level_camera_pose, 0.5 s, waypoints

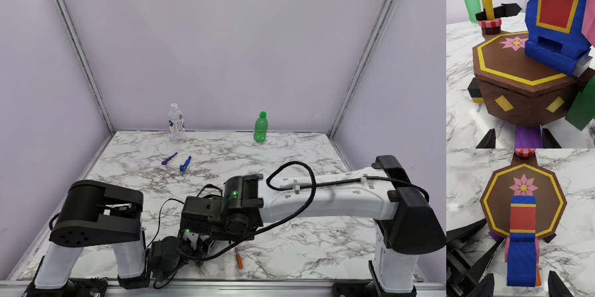R 24 521 305, -1 87 49, 100 0 1, 44. L -29 630 345, 68 24 69, 72 -1 -70, 44. Camera 659, 1 64 77, 100 -1 0
R506630326499587549600500501044 L493657336568524569572499430044

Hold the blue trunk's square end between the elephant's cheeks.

R506630327500587549600501499045 L493658335568527568570501429045
